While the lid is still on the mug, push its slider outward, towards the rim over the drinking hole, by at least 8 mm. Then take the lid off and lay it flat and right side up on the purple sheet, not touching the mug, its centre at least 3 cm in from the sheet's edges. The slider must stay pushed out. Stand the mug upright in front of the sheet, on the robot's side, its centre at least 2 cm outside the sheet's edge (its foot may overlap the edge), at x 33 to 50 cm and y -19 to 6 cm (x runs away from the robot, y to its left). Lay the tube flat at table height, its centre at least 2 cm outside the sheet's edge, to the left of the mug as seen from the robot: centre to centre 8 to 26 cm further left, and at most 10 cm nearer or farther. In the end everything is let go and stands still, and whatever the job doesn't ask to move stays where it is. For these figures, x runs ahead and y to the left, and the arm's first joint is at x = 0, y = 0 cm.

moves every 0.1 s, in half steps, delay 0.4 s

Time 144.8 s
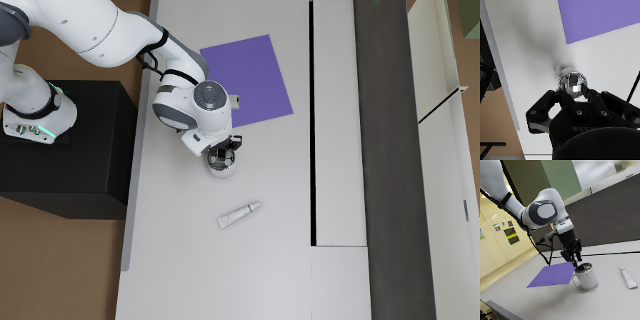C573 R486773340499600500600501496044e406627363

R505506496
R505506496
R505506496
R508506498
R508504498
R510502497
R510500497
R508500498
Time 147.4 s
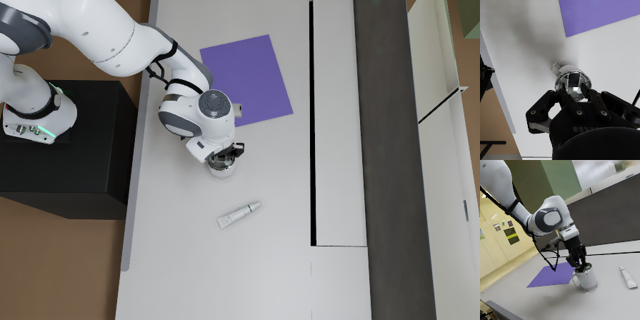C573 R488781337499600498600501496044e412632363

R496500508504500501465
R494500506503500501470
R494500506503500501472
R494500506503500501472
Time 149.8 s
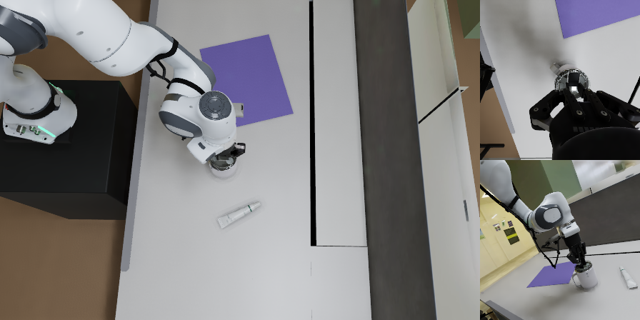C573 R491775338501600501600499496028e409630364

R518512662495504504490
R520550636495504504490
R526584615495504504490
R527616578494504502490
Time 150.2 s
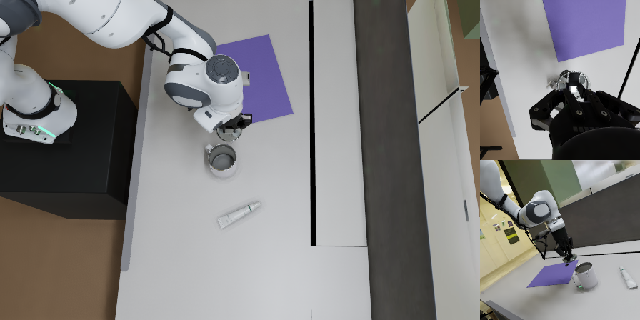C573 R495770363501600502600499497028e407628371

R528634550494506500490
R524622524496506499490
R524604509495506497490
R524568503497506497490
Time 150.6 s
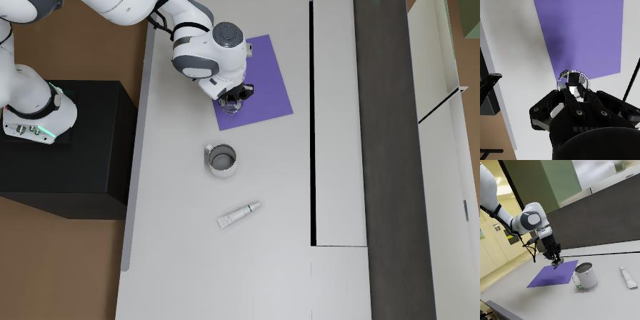C573 R496779384499600502600501498028e412633378

R522542503497506497490
R521524506
R519516507
R514508506
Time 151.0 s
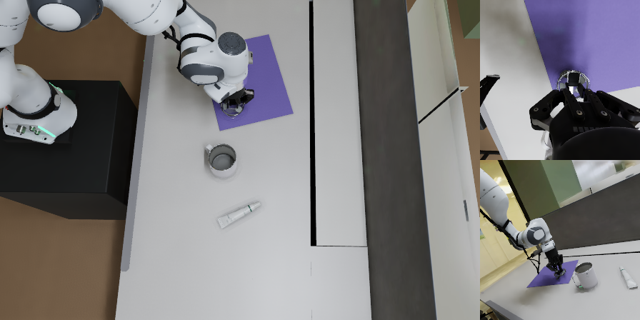C573 R496797387498600501600502497028e421644382

R513504507
R510504505
R510504505
R510504505499504498514
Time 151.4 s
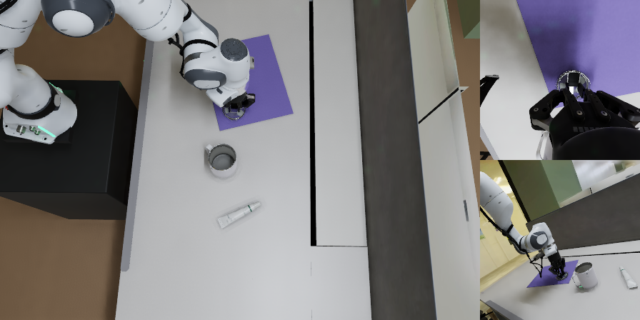C573 R497801386498600500600502497029e424648383

R510504505499504498511
R508504506499504498511
R506502505
hold
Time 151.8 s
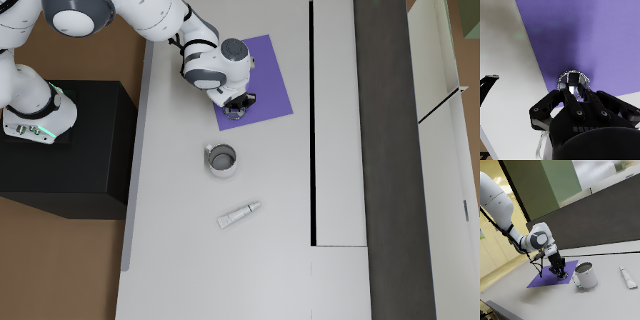C573 R498801387499600500600501497029e424648383

hold
hold
hold
hold
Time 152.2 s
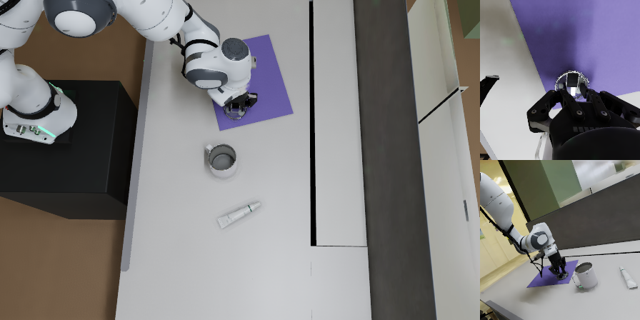C573 R499801387500600501600501495040e424649383

R497476499
R497452499
R498406492
R496360489
R488328462501500502494
R474312439501500504494
R462334399
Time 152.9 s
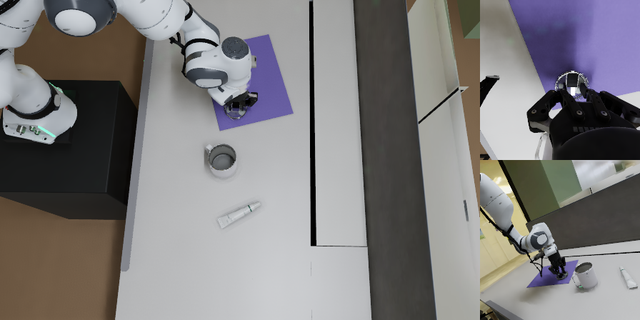C573 R500800388501600500600499495040e423646383

R452362368500496506500
R450406344500494506500
R451440331500494506500
R452466337502494506500
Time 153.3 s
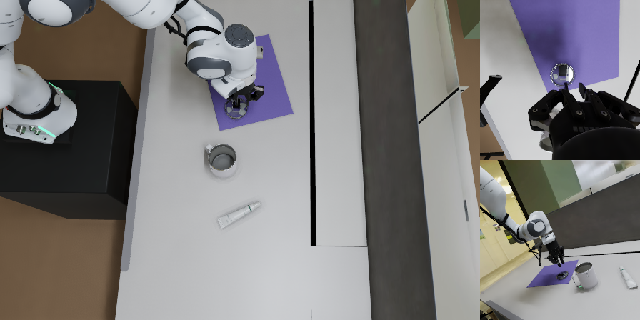C573 R504779382502600500600498493034e416638380

R457478350502492506500
R461480376504492505500
R468480399504494505500
R473480429504494505500
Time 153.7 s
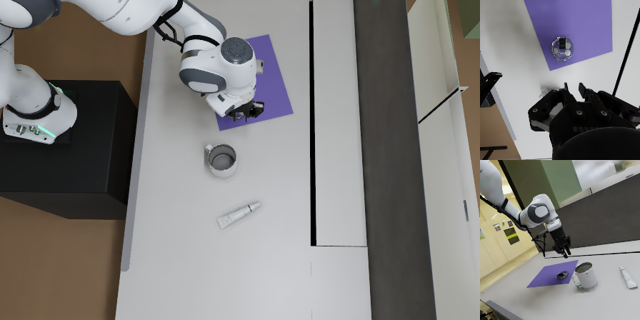C573 R502770358502600499600498492034e410631373

R479482448504494505500
R483482472506494505500
R487482485506494505500
R487482493503494503500
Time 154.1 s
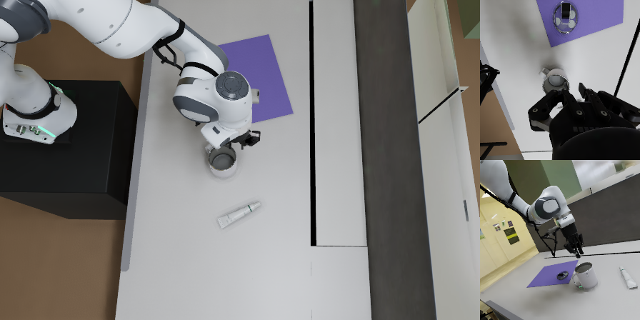C573 R499770339501600498600498492034e410631367

R488482495503494503500
R488484495503494503500
R488484495503494503500
R488482495503496503500
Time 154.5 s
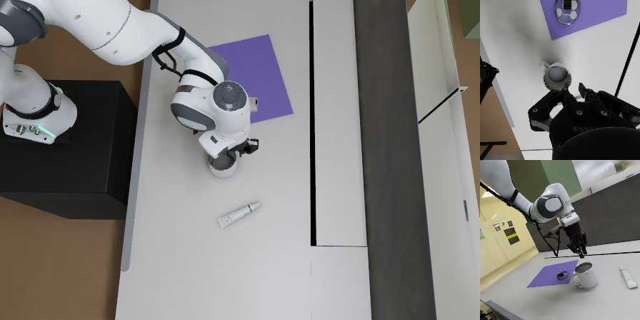C573 R498770336501600498600499493034e410631365

R491482497
R494484500
R495490504
R497496505
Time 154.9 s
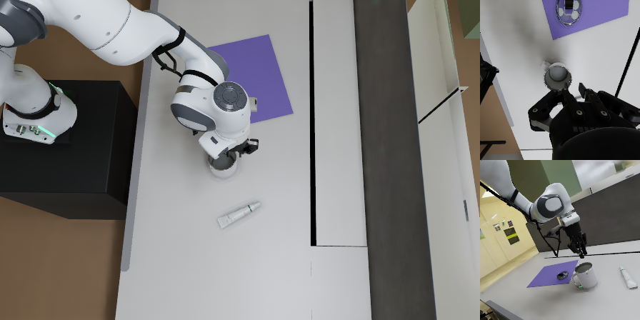C573 R498769336500600499600500495034e410630365

R495502506
R495506506
R497506503
R496504501
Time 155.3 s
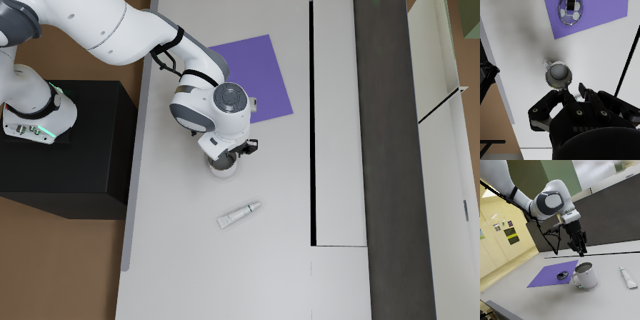C573 R497767335500600500600500495034e409629365

R498504501
hold
hold
hold
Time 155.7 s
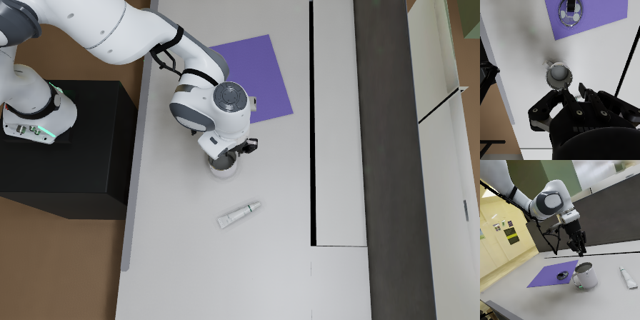C573 R497767336499600500600501495034e409629365

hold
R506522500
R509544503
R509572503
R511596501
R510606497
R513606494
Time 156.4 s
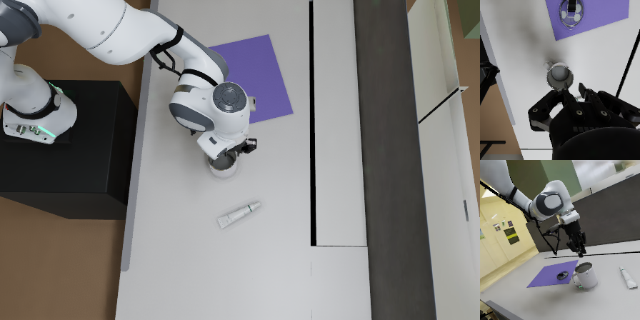C573 R497768337499600501600501495034e410630365

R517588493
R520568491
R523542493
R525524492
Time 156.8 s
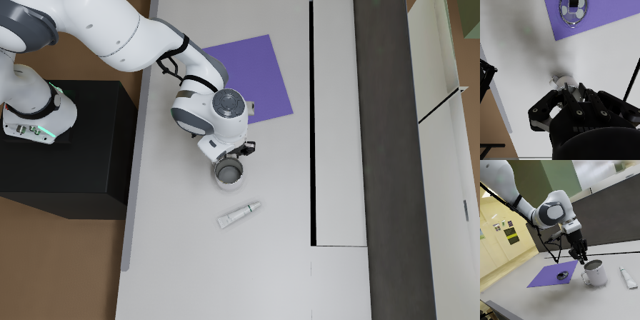C573 R495781338499600501600501494034e415635364

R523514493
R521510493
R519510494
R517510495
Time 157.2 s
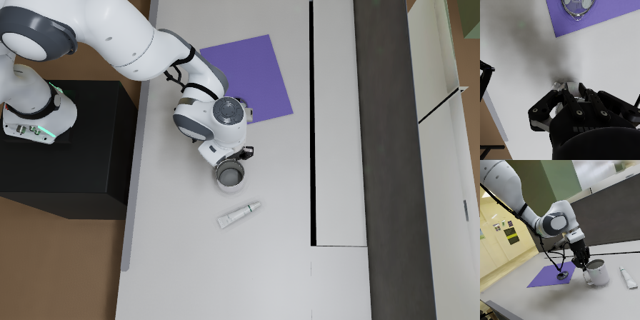C573 R495788338499600500600501494034e419639364

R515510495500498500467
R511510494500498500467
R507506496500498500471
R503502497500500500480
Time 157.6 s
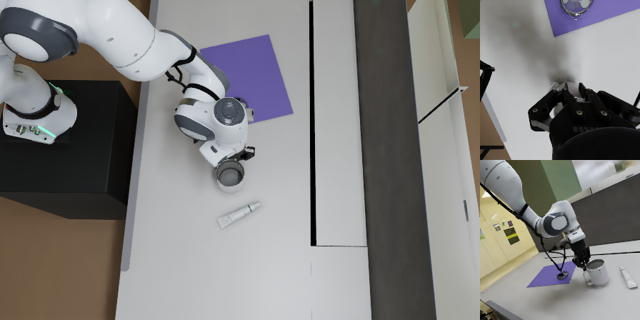C573 R497788337500600500600500494034e419640364

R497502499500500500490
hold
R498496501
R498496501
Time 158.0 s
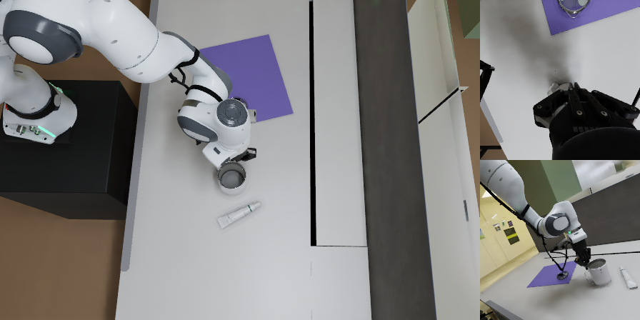C573 R498789337500600500600500495001e420641364

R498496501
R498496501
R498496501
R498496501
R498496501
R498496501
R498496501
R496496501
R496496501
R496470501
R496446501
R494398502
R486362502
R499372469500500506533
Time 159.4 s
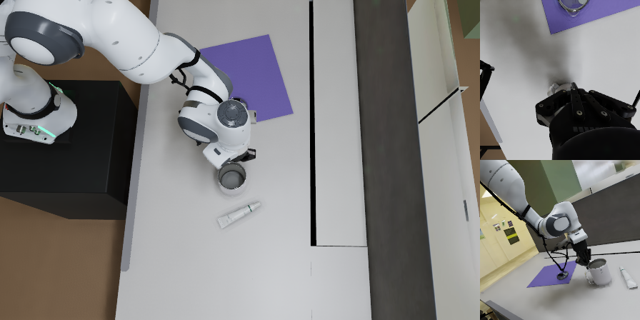C573 R499789336500600500600500495001e420641364

R510396440498500507533
R520444418496498508530
R531484406496498508520
R531508419497498509511
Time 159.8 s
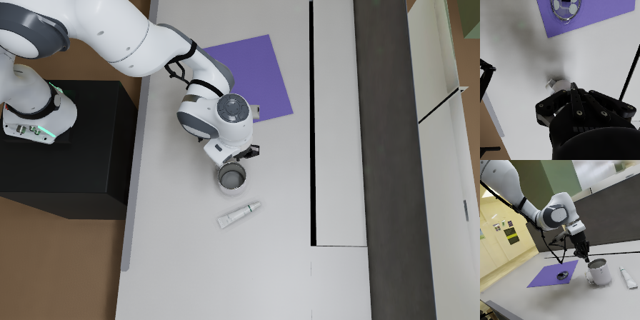C573 R502774336503600501600497494004e415636363

R529520434497498509500
R525524459497498509500
R518522477496498508500
R512518490496498508500
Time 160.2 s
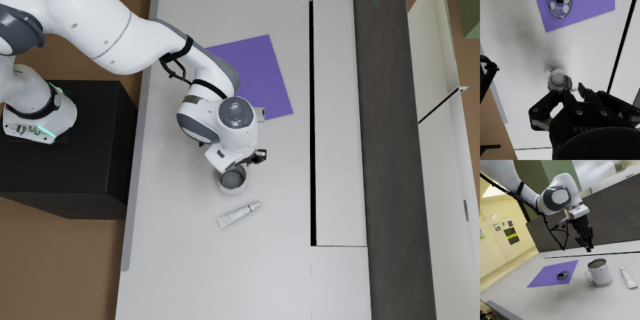C573 R505765325503600502600497494034e412633361

R506514494498498507500
R505510494498498507500
R505510496498500507500
R505510494497500505500
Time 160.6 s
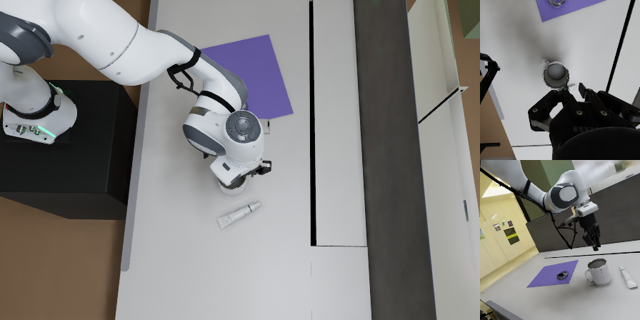C573 R507766320503600501600497495034e414635359

R503508495
R500506494
R499502496
hold
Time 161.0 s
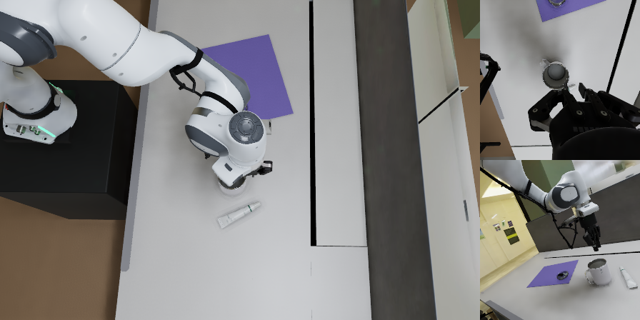C573 R508767320501600502600499495034e415636359

R498496501
R498496501
R498496501
R496496501
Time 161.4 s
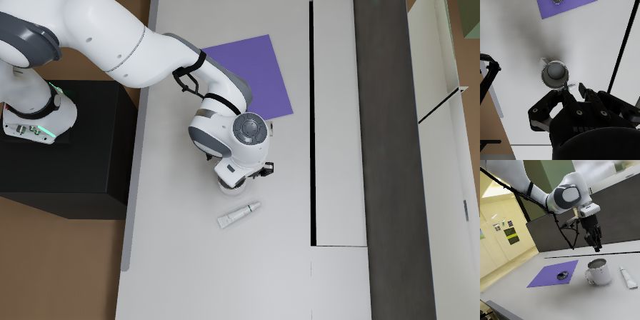C573 R508768319500600501600500496034e417638359

R496496501
R497498503
R497498503
R497498503
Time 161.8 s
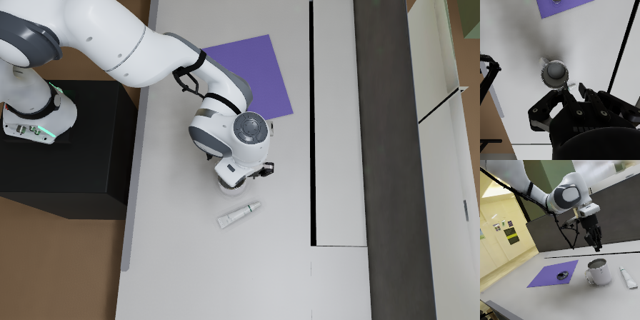C573 R508768319500600500600500495034e417638359

R491518511
R485538519
R483568520
R488592516
R497604509
R504608505
R508590504
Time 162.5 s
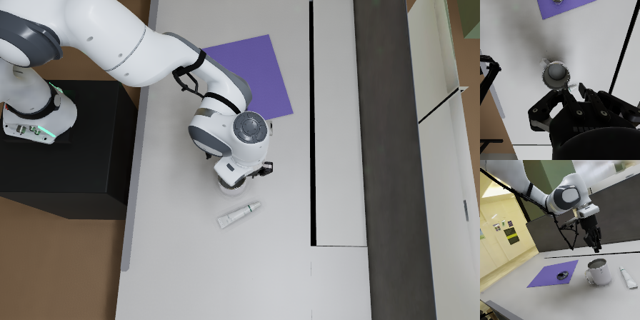C573 R506770321498600500600502495034e418639360

R512572505503502495500
R518544503502502493500
R521524502504502492500
R521514502504502492500
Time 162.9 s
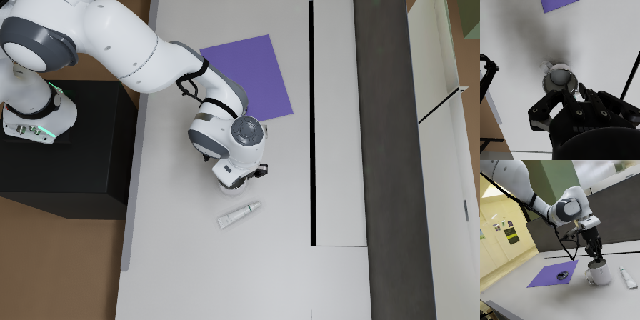C573 R503784322497600499600503496034e421643360

R521510502504502492500
R518512503504502492500
R516512503504502492500
R513512502505502494467
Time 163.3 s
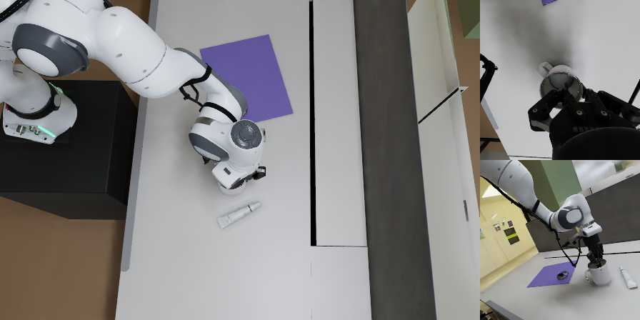C573 R503788322497600498600503496034e424646360

R508510499503500497467
R506506498501498497471
R504502499500498500481
R500500500500498500490
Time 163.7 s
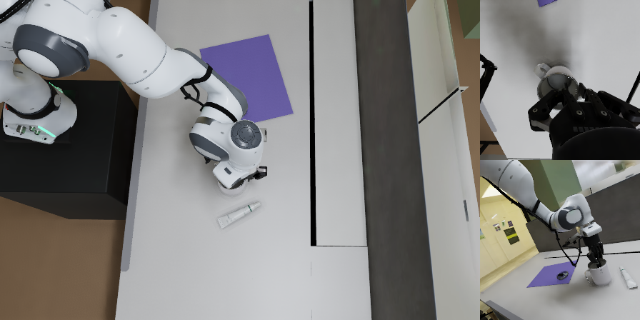C573 R505788322499600499600501494030e424647359

R500500500500498500490
R500500500500498500490
hold
R500476500
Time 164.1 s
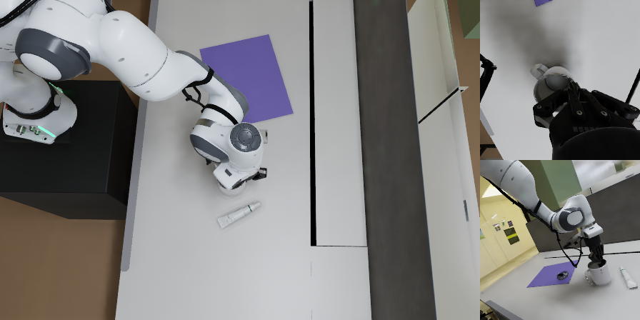C573 R506789322500600500600500494011e424647359

R498452501
R481434525
R458418551
R427426582
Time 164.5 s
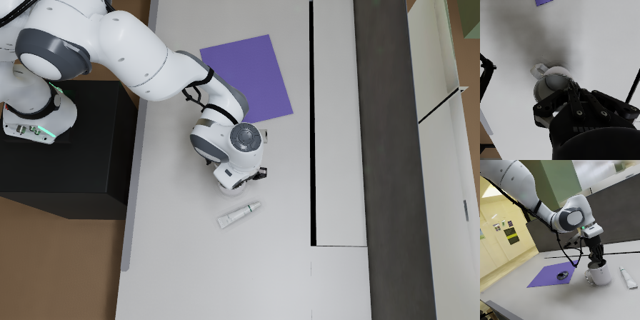C573 R506789322500600500600500495011e424647359

R399440605
R383454615
R379464614499506503490
R378468610498506501490
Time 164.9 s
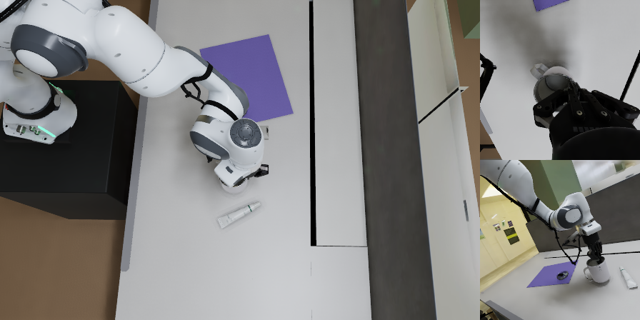C573 R506784326501600501600499497011e422644361

R378466606498506501490
R381466603498506501490
R383464602497506499490
R393476593497506499490
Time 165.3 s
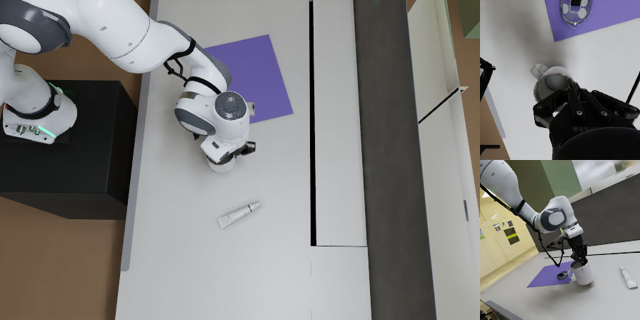C573 R494783344500600501600500498011e415635368

R402488581
R420502559
R436512543
R454512527
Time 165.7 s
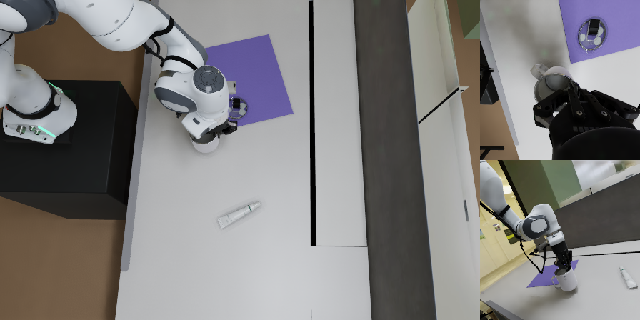C573 R481783360499600501600501497011e409630374

R466510519
R475508514
R480508515
R480508515
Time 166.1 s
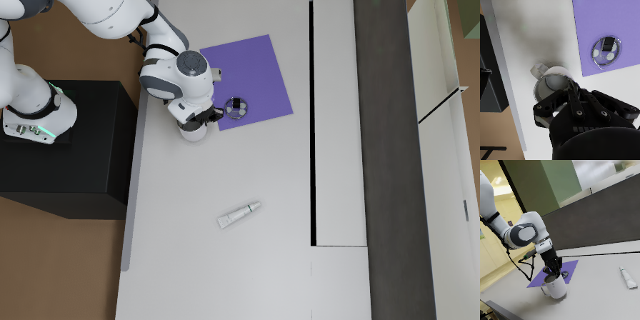C573 R472786368499600500600501498011e407629377

R480510515
R481504512
R480502510
R480502509
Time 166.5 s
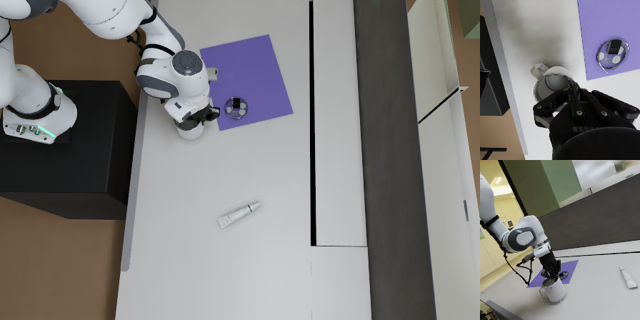C573 R470789369499600500600501497011e408629378

R480502509
R480502509
R480502509
R480502509498504501536
R480502509499504503536
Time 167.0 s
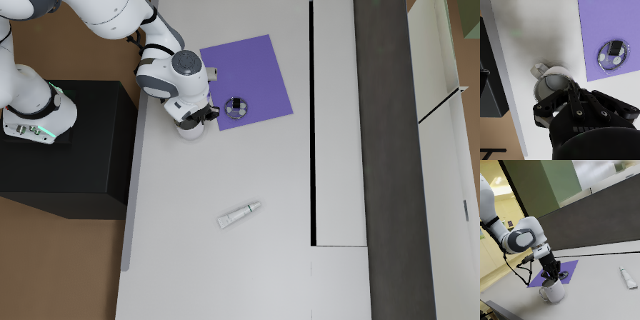C573 R470789370500600500600500497011e409630378

R482502508499504503534
R489498506500502500524
R498494501499502498515
R501492496499500498506
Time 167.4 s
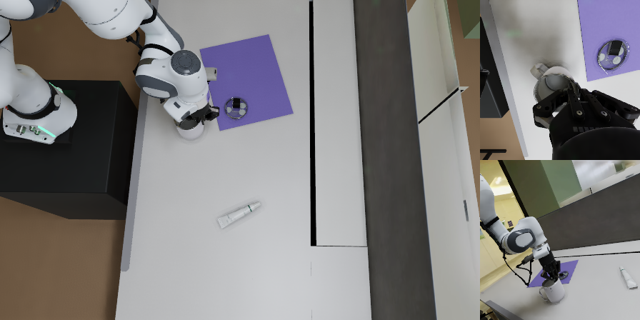C573 R469790370500600500600500496022e409630378

R503492495
R503492497
R501492497
R501492497
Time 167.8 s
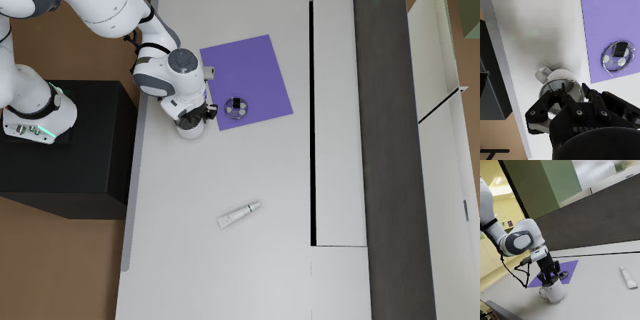C573 R468791371500600500600500495046e409630379

R501494496
R499496496
R497498497
R496500499
hold
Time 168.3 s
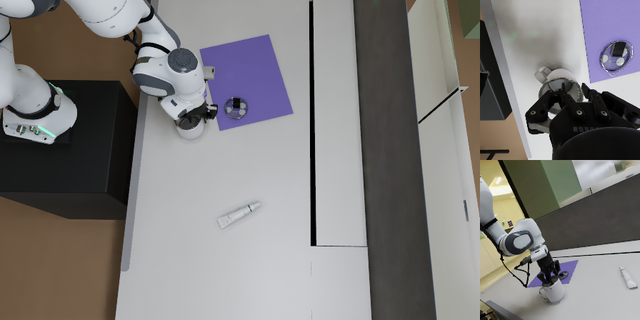C573 R468790371500600500600500495046e408630379

hold
hold
hold
hold
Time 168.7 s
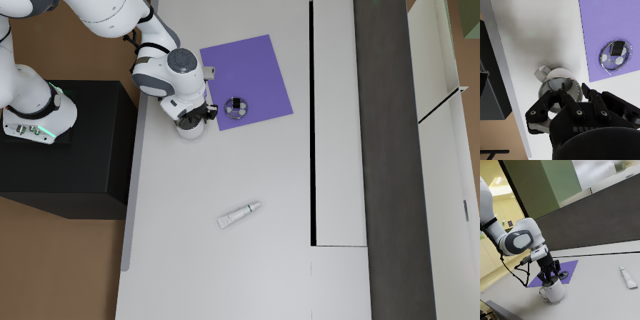C573 R468790371500600500600500495046e408629379

R500472500
R500446500
R500400500501490502500
R498364501503480501500
R511374469503454501508
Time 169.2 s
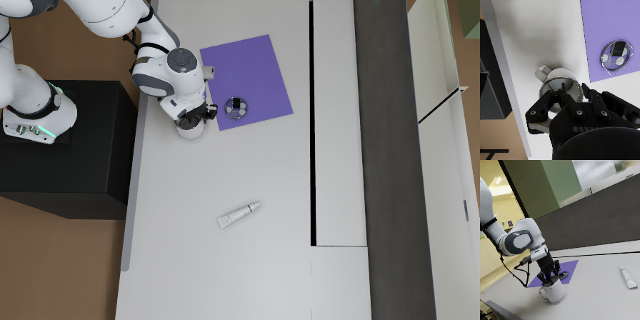C573 R468789371500600500600500495046e406628379

R520396439504432501508
R536440396503414501506
R551476364501406502500
R567500349499402503500
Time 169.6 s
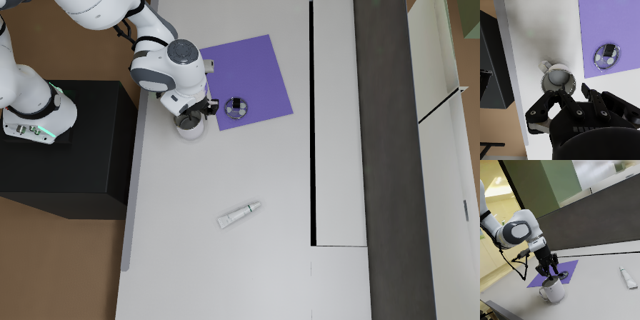C573 R470775370500600499600500507049e399623377

R582510348499400503500
R590520354501400502500
R596526358501400504500
R599530362503398503500
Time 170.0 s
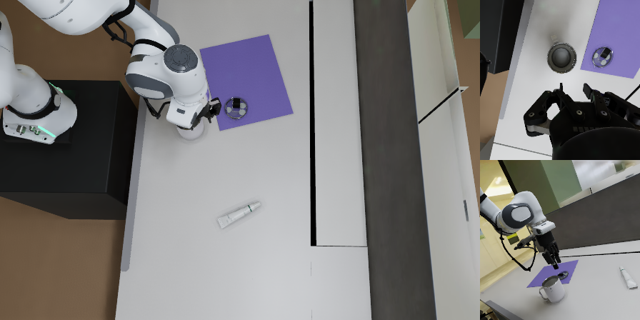C573 R474765352501600500587499550055e393619369

R601532363503398503500
R598536372505400503500
R594538380505400503500
R587546397505402503500
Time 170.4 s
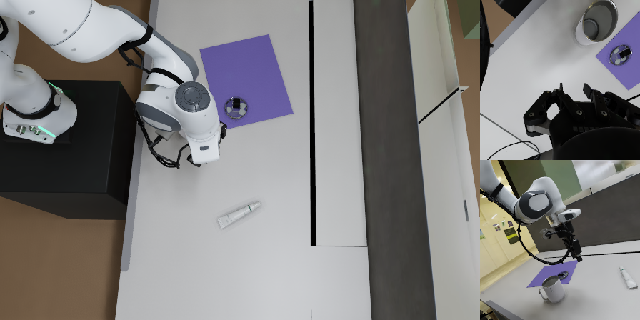C573 R483764328501600498550502586055e399623361

R580550409505406503500
R572566423505420503500
R568578430504432501500
R556580453504448501500
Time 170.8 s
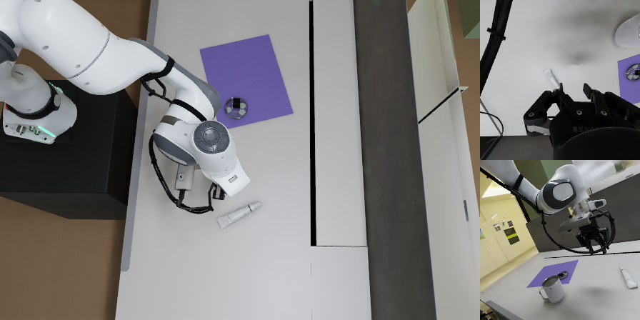C573 R493765309500600498501502600055e406630352

R545580471504458501500
R536562489506474500500
R531544499506486498500
R526528502506492498500
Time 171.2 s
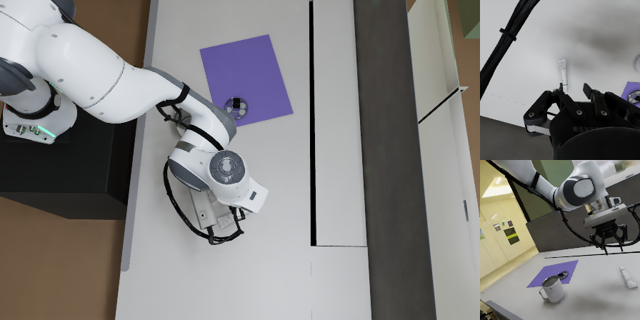C573 R499771297500600498465502594055e412638344

R524522503506496498500
R520520502
R518522503
R515522500
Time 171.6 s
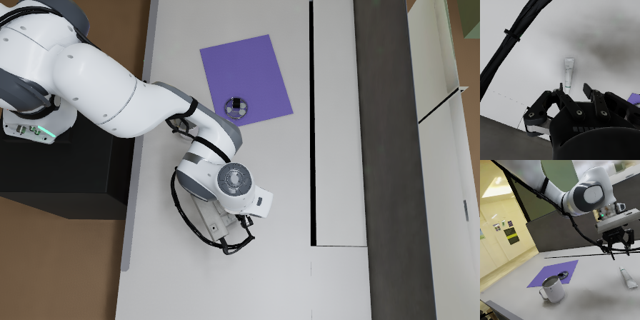C573 R501776296499600498455501589055e415643341

R510518499
R508510499
R505502503
R503496503
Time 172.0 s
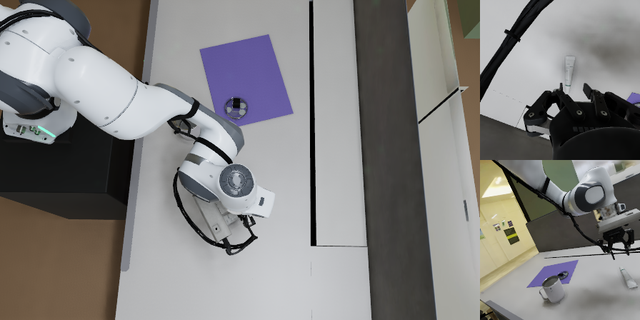C573 R503777296499600499454500589055e416644340

R499494504
R497496503
R496496501
R494496502
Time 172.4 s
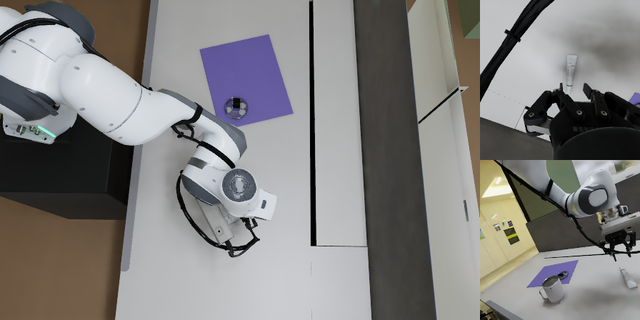C573 R504779296500600500454500589055e417646339

R494496502
R494496502
R494496502
R494496502
R493522504
R492548507
R492582507500504500500
R495610506
R503612501497504497500
R508604498496504495500
R515580495496502495500
